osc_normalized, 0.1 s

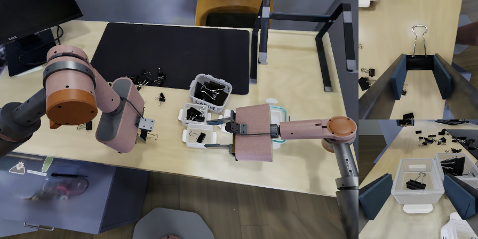R 479 -128 45, 0 90 -44, 100 0 0, 64. L 446 61 80, 0 -11 -99, -100 1 0, 31. Camera 293 -95 569, 39 11 -91, 13 -99 -6

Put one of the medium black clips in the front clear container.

[0.000, 0.000, 0.000, 0.000, 0.000, 0.000, -0.52, 0.044, -0.168, 0.021, -0.045, 0.004, 0.010, 0.33]
